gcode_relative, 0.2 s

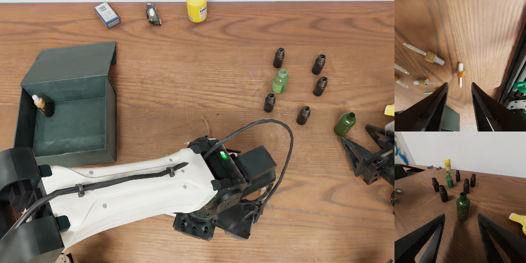R 326 -292 52, 84 49 -25, 50 -87 -2, 59. L 148 41 61, 3 18 -98, -97 22 1, 41. Camera 6 -4 711, 44 7 -90, 5 -100 -5

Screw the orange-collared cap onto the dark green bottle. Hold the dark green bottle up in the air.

T1 G91 G1 X9.5 Y3.6 Z-5.7 A-0.3 B-0.4 C-0.1 S60.4
T2 G91 G1 X-0.3 Y1.0 Z-8.5 A-0.1 B-0.1 C0.0 S33.4
